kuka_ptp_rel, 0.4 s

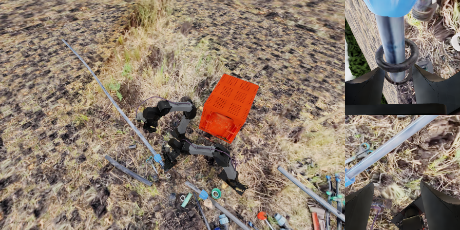R joints -22 75 99 -80 10 14, 230 -389 304, 44 -38 -81, -64 -77 1, 68. L joints -68 120 91 -20 -47 52, 315 -131 134, 85 -15 -51, -50 12 -86, 39. Camera 557 176 1324, -42 -42 -81, -71 70 0

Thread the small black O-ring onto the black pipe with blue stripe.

R: GRIP(68.4)
L: PTP_REL {A1 -0.55, A2 2.58, A3 5.48, A4 -8.60, A5 -3.16, A6 -4.61}
L: GRIP(0.0)
